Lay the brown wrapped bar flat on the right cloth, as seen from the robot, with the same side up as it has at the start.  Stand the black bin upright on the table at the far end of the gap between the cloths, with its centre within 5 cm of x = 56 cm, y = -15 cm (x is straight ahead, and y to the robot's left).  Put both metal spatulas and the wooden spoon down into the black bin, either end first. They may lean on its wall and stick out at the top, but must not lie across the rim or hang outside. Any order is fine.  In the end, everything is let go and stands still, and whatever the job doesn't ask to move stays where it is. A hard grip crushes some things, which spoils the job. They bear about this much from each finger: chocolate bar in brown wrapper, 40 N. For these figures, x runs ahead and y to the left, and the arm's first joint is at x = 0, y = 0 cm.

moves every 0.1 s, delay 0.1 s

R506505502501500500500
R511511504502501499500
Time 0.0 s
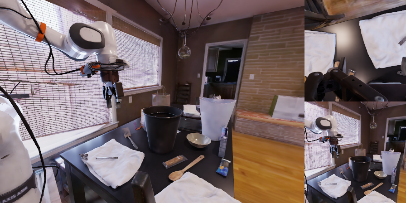C513 R461542378511598485432519571088e367461307

R528526509505502498500
R542539513507503497500
R557553516509505496494
R567562518510506496494
R572567519510506495493
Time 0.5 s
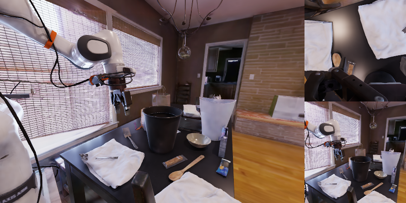C513 R474555383516599495435514575082e375458313

R574569520510506495500
R575569521510505495495
R576569522510505495500
R578568524510505494500
R580568525510504494500
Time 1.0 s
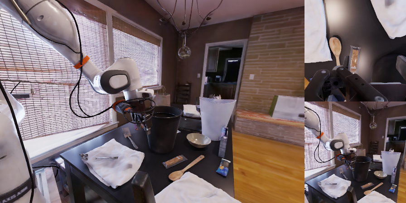C513 R498579391524597509441507580076e400455330

R580567526510503494495
R580567525509503494495
R572560523508503495495
R563552522507502495500
R549538519506501496500
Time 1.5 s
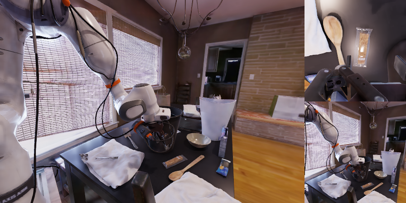C513 R521601398531593518445502584070e427463346

R537526515505501497500
R525513511503500498500
R517504508
R511499506
R508497505
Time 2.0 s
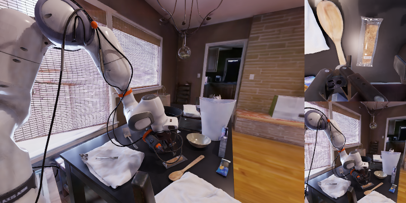C513 R529608400533592521446501584070e438471350

R506498504
R506498503
R506498503
R506498502
R506498502
R506499502
R506499502
R506499502
R506499502
R506499502
R505499502
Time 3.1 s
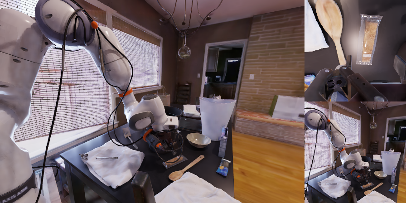C513 R530607401533592521446500584070e438471350

R504500502
R502501501
hold
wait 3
R500509501
R500517502500502500500
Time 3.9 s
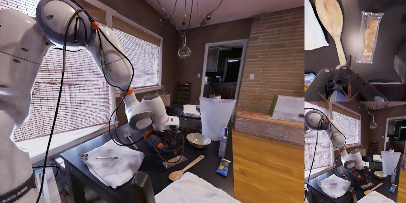C513 R530607401534592522445500584070e440472350

R501533503
R504545505500503500500
R507548508
R510546510
R510534510
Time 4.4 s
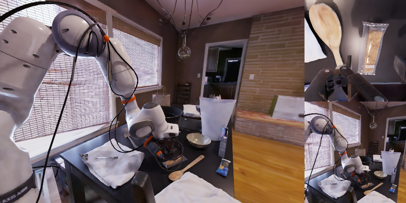C513 R531621401534592521447500585070e446478353

R510523510
R507511508
R505503506
R502499505501501499460
R500498504501501499460
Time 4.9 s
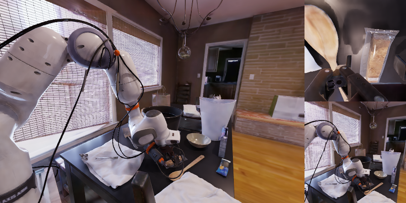C513 R533627403534592521447500585067e451485356

R499498503500501500460
R499499502500501500460
R499499501500501500460
R499499501500501500462
R499499501500501500471
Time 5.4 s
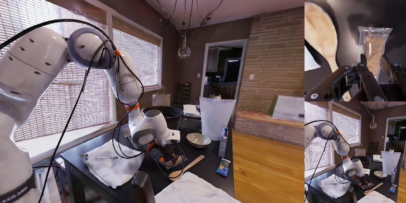C513 R533627403534591521447500585028e451485356

R499499501500501500472
R499499501500501500472
hold
hold
hold
hold
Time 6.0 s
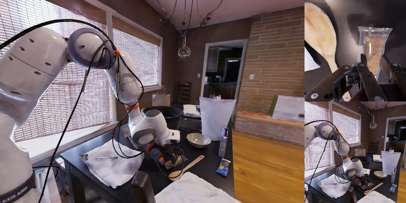C513 R533627404534591521448500585028e451485356

R499493498
R499486496
R498467492
R495450488
R495440471
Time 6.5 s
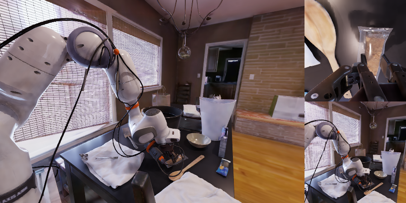C513 R535622404536591522448500586028e449482354

R493437454
R498451431498499503490
R502466415498498503490
R505482407498496503490
R507492406498496503490
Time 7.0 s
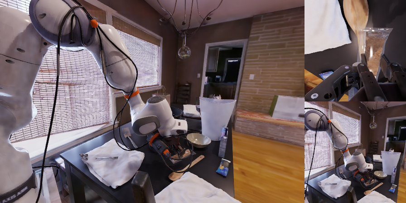C513 R540606383537590521451500587028e443472340

R507500413498495502490
R507504421499495502490
R503510438499495502490
R501516452500495502490
R499518471500495501490
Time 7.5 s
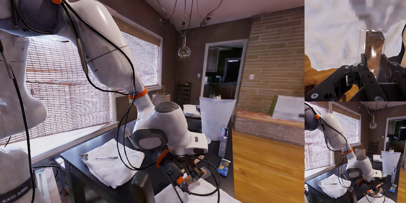C513 R545607351536591519451501587028e444471323

R498516485501495501490
R500510496501495500490
R502504501501496499490
R503500503500496499490
R503498502500496499490
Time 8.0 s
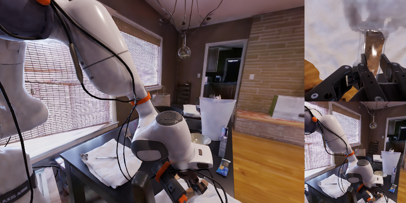C513 R544612347534592520451499587028e446473318

R503498502500496499490
R503499501500496499490
R502499501500496499490
R502499501500496499490
R502499501500496499490
R502499500500497499490
R502499500500497499490
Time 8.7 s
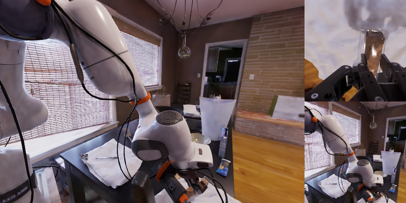C513 R544611348535592521450499586028e446474318

hold
hold
hold
hold
hold
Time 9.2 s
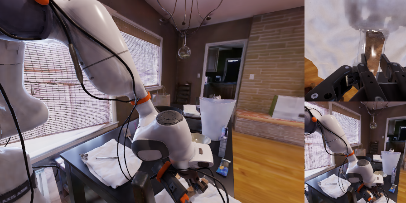C513 R544611348535591521448500586028e446474317

hold
hold
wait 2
R500506500
R500513500
R500521500
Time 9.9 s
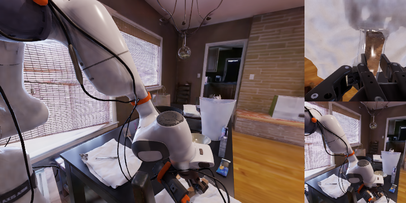C513 R544612348535591522448500585028e447475316

R500526499
R501525498
R502521497
R503513497498500500524
R503506498498500500524
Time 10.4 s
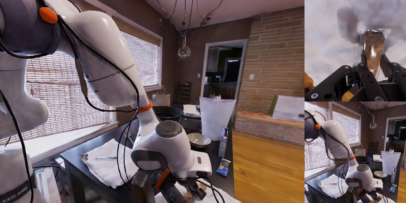C513 R544619348534591523448498585028e450479314

R503502498498500500524
R502500498498500500516
R501501497498500500507
R500501497
R499502497
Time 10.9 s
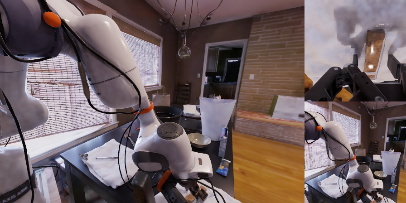C513 R545620348535591523448499585052e451480315

R499502497
R499502497
R499502497
R499502497
R500501498
R500491499
R500481500
R501463512500500499500
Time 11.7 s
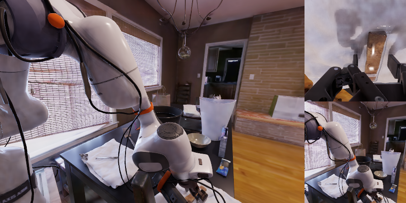C513 R545620348535591521447500585052e451479316

R501446524501499499500
R501455554502497499500
R501469577503496499500
R500488591504495499506
R502502595504495498506
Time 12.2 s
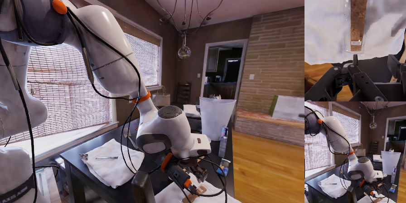C513 R548607367538589525442502581053e448475323

R506508580504496498506
R511511566504498498500
R512510545503500498500
R512508529502501499500
R510505514
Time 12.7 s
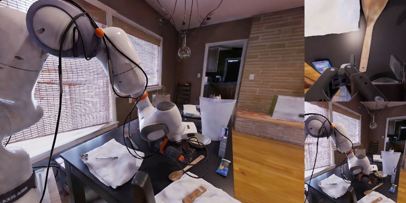C513 R549609393538587531436501577059e452479335

R507503505
R505501500502503500500
R503501499502503500500
R502501499502503501500
hold
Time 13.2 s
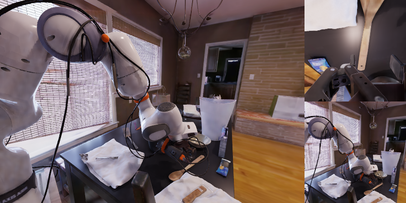C513 R550610394539587531436501577059e453480336

hold
hold
hold
hold
hold
hold
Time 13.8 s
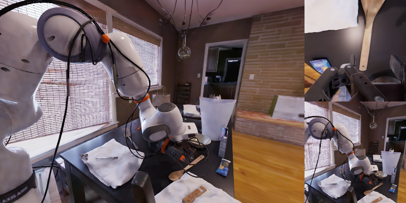C513 R551610393539587531438500578059e453481336

R499499503
R499499503
R499499502
hold
hold
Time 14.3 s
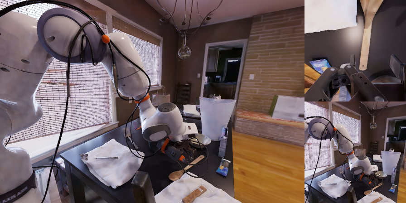C513 R551610394539587531438499579059e455482336

hold
R502507502
R505514503
R509526506
R513535509
R516539510
R518540510498499498500
R517532507498499497500
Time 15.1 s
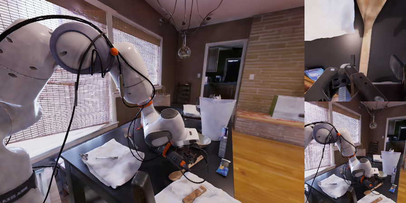C513 R553620396537587532439497579059e459488337

R515523505498499496500
R512515503498499496500
R510510502497498497500
R508508501497498497500
R508508501497498497500
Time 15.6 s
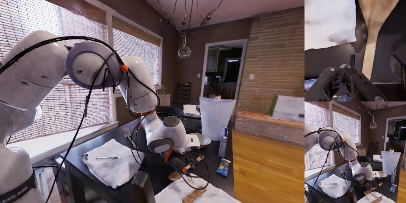C513 R555627398538587532439497579059e463495339

R507508501497498497500
R506509500497498497500
R505507500497498497460
R505505499497498497460
R505503499497498497460
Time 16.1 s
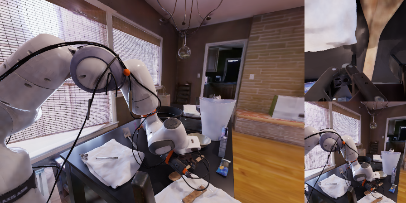C513 R556629399537587532439497579046e464497340

R504502499497498497460
R504501499497498497463
R503501499497498497473
R503501498497498497479
R503501498497498497479
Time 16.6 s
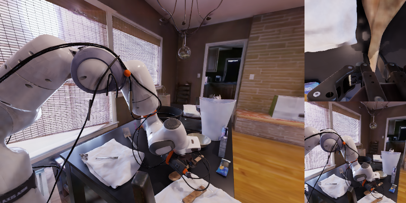C513 R556629399538587532439497579020e464497340

R503501498497499498479
R503501498497499498490
R503501498497499498490
R503501498498499498490
R503501498498499498490
R503493498498499498490
R503485498498499498490
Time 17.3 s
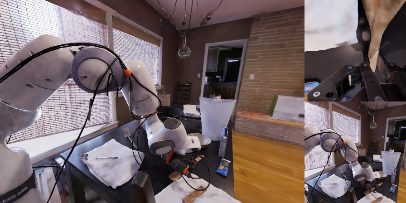C513 R557629399538587532439498579020e464496340

R503462496498501500490
R502441495498502502490
R500417492499508508490
R497401490500513514490
R494392488502518518490
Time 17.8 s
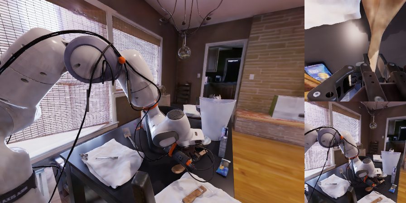C513 R561613398536588531443495582020e458488340

R492389489503520520490
R491392489505522520490
R492396489507523520490
R493400491509524519490
R495403493511524518490
